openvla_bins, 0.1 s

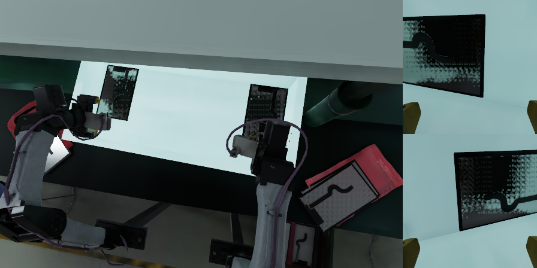R 202 34 699, 18 -20 96, 12 -97 -22, 93. L -389 -67 788, 16 -16 97, -14 97 19, 92. Camera 840, -12 -13 -99

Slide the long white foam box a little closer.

128 128 125 127 128 128 253 128 128 125 127 128 128 254
